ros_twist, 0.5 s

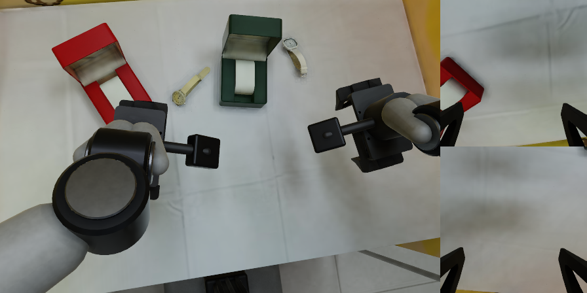R 321 -177 165, 0 -6 -100, 99 14 -1, 89. L 322 180 158, 0 6 -100, -98 20 2, 89. Camera 262 121 627, 12 -14 -98, -12 -98 13

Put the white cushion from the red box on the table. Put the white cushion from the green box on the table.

right_twist: {linear: {x: 0.104, y: 0.120, z: -0.040}, angular: {x: -0.27, y: -0.16, z: 1.04}}
right_gripper: {position: 0.053}
left_twist: {linear: {x: 0.153, y: 0.061, z: -0.050}, angular: {x: 0.42, y: -0.24, z: -0.98}}
left_gripper: {position: 0.055}
